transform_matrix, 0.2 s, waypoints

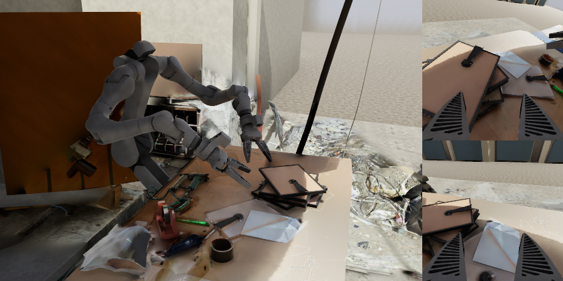R 646 -354 207, 79 23 -57, 26 -96 -3, 120. L 621 -46 157, 45 -59 -67, -67 -72 18, 118. Camera 972 -1663 854, -32 88 -34, 94 34 0
right matrix: 0.561 0.262 0.786 0.646 0.129 -0.965 0.230 -0.354 0.818 -0.027 -0.575 0.207; gripper: 0.120
left matrix: 0.592 -0.668 0.451 0.621 -0.369 -0.722 -0.585 -0.046 0.717 0.180 -0.674 0.157; gripper: 0.118

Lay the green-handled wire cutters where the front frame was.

right matrix: 0.553 0.261 0.791 0.635 0.143 -0.965 0.219 -0.367 0.821 -0.008 -0.571 0.207; gripper: 0.119
left matrix: 0.555 -0.724 0.409 0.599 -0.428 -0.670 -0.606 -0.069 0.713 0.162 -0.682 0.152; gripper: 0.117
